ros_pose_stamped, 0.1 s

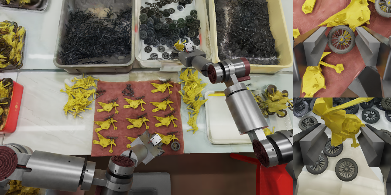R 766 -199 63, 70 13 -70, 20 -98 1, 39. L 343 -74 34, 23 -30 -93, -79 -62 0, 37. Camera 282 -30 820, 31 -1 -95, -2 -100 0
right_pose: {position: {x: 0.7664, y: -0.1994, z: 0.0633}, orientation: {x: -0.917, y: -0.093, z: -0.387, w: 0.034}}
right_gripper: {position: 0.0395}
left_pose: {position: {x: 0.3431, y: -0.0744, z: 0.0338}, orientation: {x: 0.882, y: -0.430, z: 0.172, w: 0.085}}
left_gripper: {position: 0.0367}

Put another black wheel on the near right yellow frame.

right_pose: {position: {x: 0.7665, y: -0.1993, z: 0.0636}, orientation: {x: -0.916, y: -0.093, z: -0.388, w: 0.034}}
right_gripper: {position: 0.0286}
left_pose: {position: {x: 0.3414, y: -0.0757, z: 0.0337}, orientation: {x: 0.881, y: -0.431, z: 0.172, w: 0.089}}
left_gripper: {position: 0.0320}
